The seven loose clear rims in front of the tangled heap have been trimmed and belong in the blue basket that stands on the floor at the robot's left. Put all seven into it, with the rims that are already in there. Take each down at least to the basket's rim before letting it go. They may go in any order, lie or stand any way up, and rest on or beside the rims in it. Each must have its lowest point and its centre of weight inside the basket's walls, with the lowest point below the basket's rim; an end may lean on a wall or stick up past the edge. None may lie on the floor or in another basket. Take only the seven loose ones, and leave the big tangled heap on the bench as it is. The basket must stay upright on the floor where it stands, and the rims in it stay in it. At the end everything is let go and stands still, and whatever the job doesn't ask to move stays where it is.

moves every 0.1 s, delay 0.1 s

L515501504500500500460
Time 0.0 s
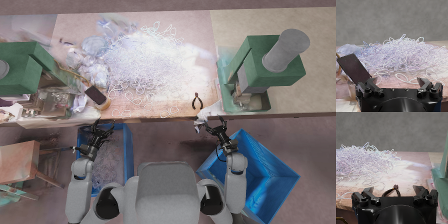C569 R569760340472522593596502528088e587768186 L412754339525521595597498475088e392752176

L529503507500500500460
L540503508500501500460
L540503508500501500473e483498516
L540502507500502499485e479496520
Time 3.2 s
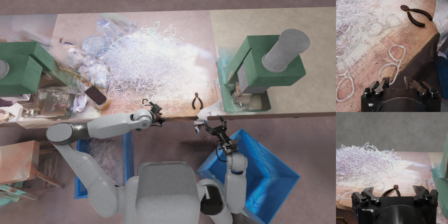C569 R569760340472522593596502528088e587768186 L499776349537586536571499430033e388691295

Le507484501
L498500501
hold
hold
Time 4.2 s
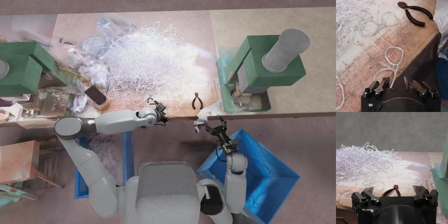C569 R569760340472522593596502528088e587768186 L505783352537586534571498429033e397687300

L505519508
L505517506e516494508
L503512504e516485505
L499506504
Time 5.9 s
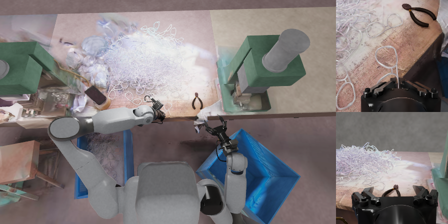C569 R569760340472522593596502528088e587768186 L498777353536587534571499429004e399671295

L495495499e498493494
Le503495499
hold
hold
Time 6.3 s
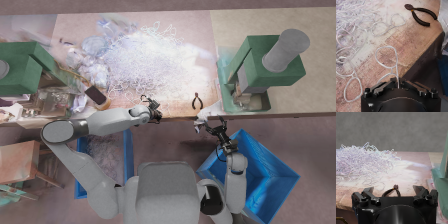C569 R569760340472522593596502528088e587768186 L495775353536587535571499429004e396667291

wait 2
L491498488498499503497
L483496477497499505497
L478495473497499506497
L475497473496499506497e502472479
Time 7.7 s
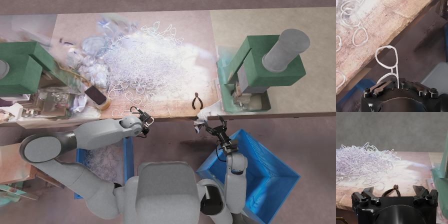C569 R569760340472522593596502528088e587768186 L469775327514596523573506432004e396649274

L470510482497498506497e511482487
L469511483496499507497
L469513485496499506497
L470516487497499506497e511491498
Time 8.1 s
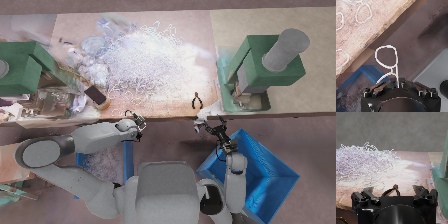C569 R569760340472522593596502528088e587768186 L456780320505598518574509433004e398644270

L470517487496498506497e518487500
L469518488496498507497
L470520490497498507497
L472521490496499506497e518496512
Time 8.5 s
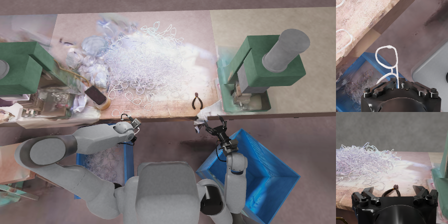C569 R569760340472522593596502528088e587768186 L444787315496599514575512435004e402642271

L473522490496499506497e525495516
L469523493496499507497
L472524493496499507497
L474525494496498506497e526506526
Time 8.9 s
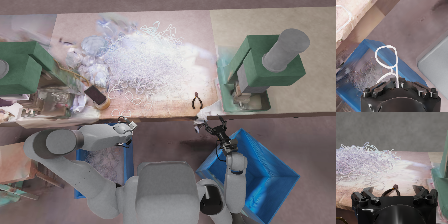C569 R569760340472522593596502528088e587768186 L433796312487599509574515435004e409642277

L475526494496498506497e530507528
L471525495496499507497
L474527496496499507497
L476529497496499507497
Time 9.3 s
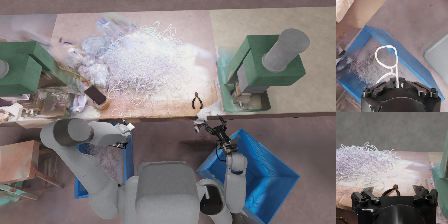C569 R569760340472522593596502528088e587768186 L423806310479598503574518436004e416647287

L478529496496499506497
L478529496498499503497
L478530497
L478529496
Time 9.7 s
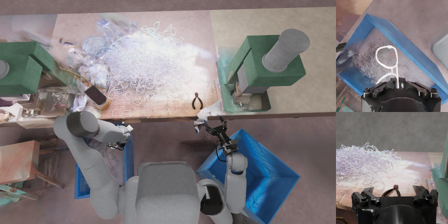C569 R569760340472522593596502528088e587768186 L414818309473596499574521436004e417657296

L479530496
L479531497
L480531496
L480531497
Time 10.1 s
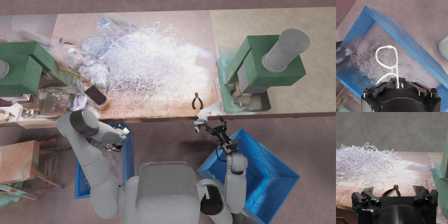C569 R569760340472522593596502528088e587768186 L406830308473596499574520436004e413668301

L480532497
L481531497
L482532496
L482533496e481534501
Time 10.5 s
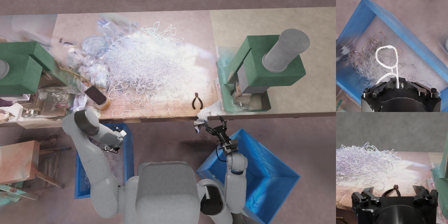C569 R569760340472522593596502528088e587768186 L399842307473596499574521436004e410680305

L482532496e479534499
L484532497
L485533499
L485533497
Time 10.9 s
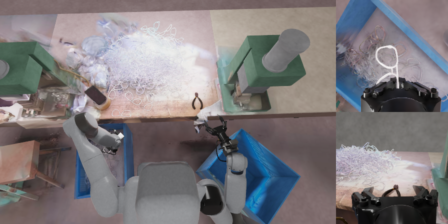C569 R569760340472522593596502528088e587768186 L392855306472596499574521436004e404692306

L485533497e488534497
L485534497e487535495
L486533497
L487533497
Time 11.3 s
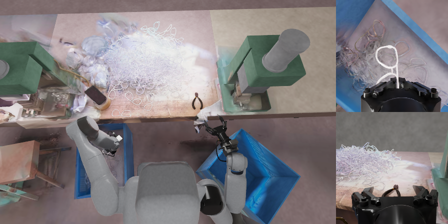C569 R569760340472522593596502528088e587768186 L386868305472596499574521436004e401705305

L486534497
L487532497
L492520499e495521494
L494516500e495517494
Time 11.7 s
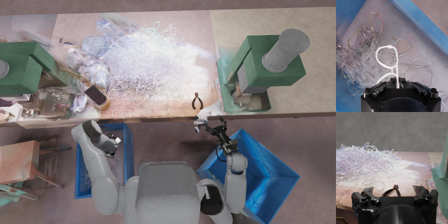C569 R569760340472522593596502528088e587768186 L381881303472596499574520436004e400717304

L494517500
L494517498
L495514499
L497511500
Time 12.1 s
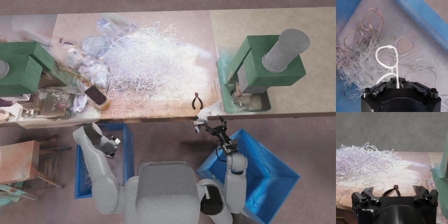C569 R569760340472522593596502528088e587768186 L378887303472596499574521436004e400723303

L497509500
L498508500
L498507500
L498507500
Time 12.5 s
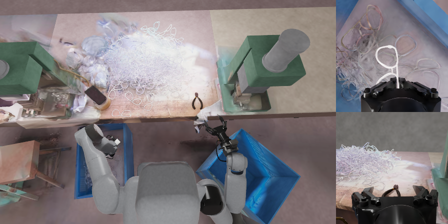C569 R569760340472522593596502528088e587768186 L377890302472596499574521436004e400726302

L499506500
L500504500500500501529
L501503501500500500529
L500502501500500500522e496502497
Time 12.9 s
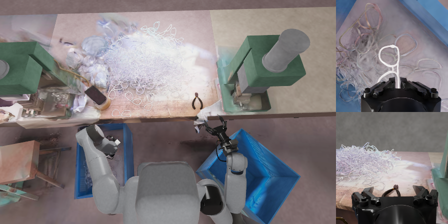C569 R569760340472522593596502528088e587768186 L377892302472596499574521436017e400728302

L499501501500500500506e495502496
hold
hold
hold
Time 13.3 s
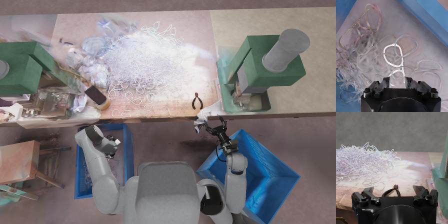C569 R569760340472522593596502528088e587768186 L377892303472596499574521436031e399729301

hold
hold
hold
hold
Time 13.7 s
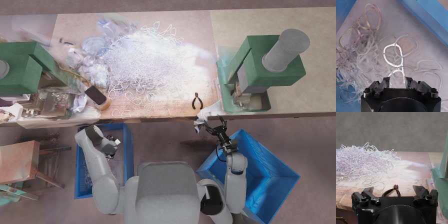C569 R569760340472522593596502528088e587768186 L377892303472596499574521436031e399729301

hold
hold
hold
L506487502500500500519
L511473505500500500519
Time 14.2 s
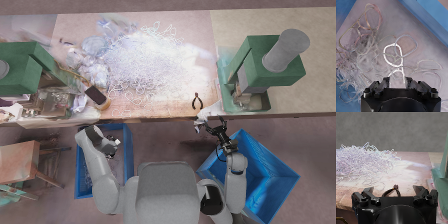C569 R569760340472522593596502528088e587768186 L377892302472596499574521436034e399727301

L518457510500500500513
L521448511
L524444512e488448496
L523443511e488449492
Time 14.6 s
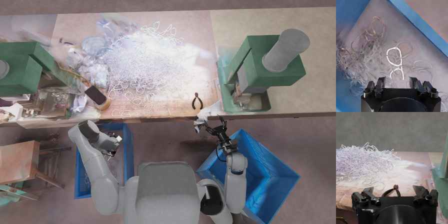C569 R569760340472522593596502528088e587768186 L384874306471596498574521436049e398712303

L525444512
L525444514
L522444514503498497500
L521444514505497496500
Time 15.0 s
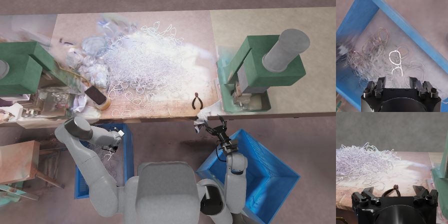C569 R569760340472522593596502528088e587768186 L393852311472596499574521436049e395691299

L520444513508494493500e494445474
L521444515512491490500e489446464
L518443515512490490500
L519444516512490489500
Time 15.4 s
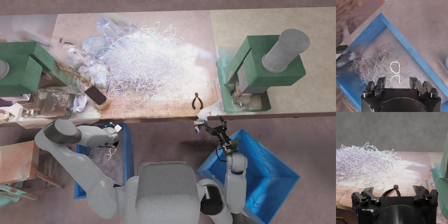C569 R569760340472522593596502528088e587768186 L401829317482598509582520447049e390671287

L520444519513491489500
L520445520513491489500
L521446523513490489500
L520446525513490489500
